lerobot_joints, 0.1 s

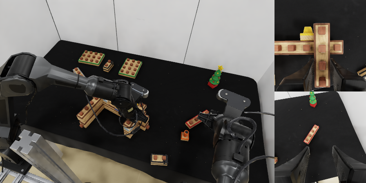R joints -7 48 -31 -2 36 2, 233 -345 225, 66 -11 -74, -16 -99 0, 47. L joints -65 115 -81 19 51 -60, 234 -50 99, 26 -6 -97, -25 -97 -1, 31. Camera -133 -193 736, 60 20 -77, 32 -95 0
{"right_j1.pos": -6.9, "right_j2.pos": 47.9, "right_j3.pos": -31.5, "right_j4.pos": -2.1, "right_j5.pos": 35.8, "right_j6.pos": 2.1, "right_grip.pos": 46, "left_j1.pos": -65.0, "left_j2.pos": 115.1, "left_j3.pos": -80.9, "left_j4.pos": 18.7, "left_j5.pos": 51.2, "left_j6.pos": -59.7, "left_grip.pos": 31}

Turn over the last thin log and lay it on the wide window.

{"right_j1.pos": -6.9, "right_j2.pos": 47.9, "right_j3.pos": -31.5, "right_j4.pos": -2.1, "right_j5.pos": 35.8, "right_j6.pos": 2.1, "right_grip.pos": 47, "left_j1.pos": -65.1, "left_j2.pos": 115.1, "left_j3.pos": -81.0, "left_j4.pos": 18.6, "left_j5.pos": 51.3, "left_j6.pos": -59.8, "left_grip.pos": 47}
